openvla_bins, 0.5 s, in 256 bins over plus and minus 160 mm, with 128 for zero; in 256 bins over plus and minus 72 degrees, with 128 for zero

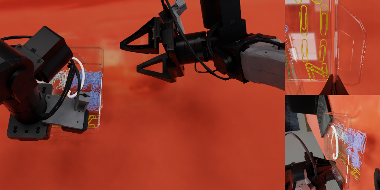R -14 -76 651, -96 11 28, 30 39 87, 94. L -200 61 650, -5 42 91, -1 91 -42, 2. Camera 712, 3 -38 -92

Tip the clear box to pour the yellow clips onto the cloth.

112 130 131 128 122 131 246 130 104 116 129 128 127 0
